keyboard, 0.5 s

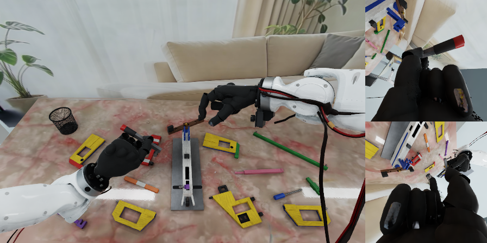R 72 379 365, -77 39 -51, 42 -30 -86, 29, tips -2 -137 190, 9 -166 186, -26 -133 97, -14 -131 88, 7 -125 77. L -99 443 336, 48 35 80, 44 -89 12, 10, tips -34 140 189, -30 143 180, -41 124 94, -31 126 85, -12 122 85. Camera 689, 1 73 68, 100 -1 0

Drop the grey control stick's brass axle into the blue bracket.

R> a20 r27 s12 k25 e12 j8 z3 thumb -1 1 1 L> d102 r51 s21 i19 e16 j10 x10
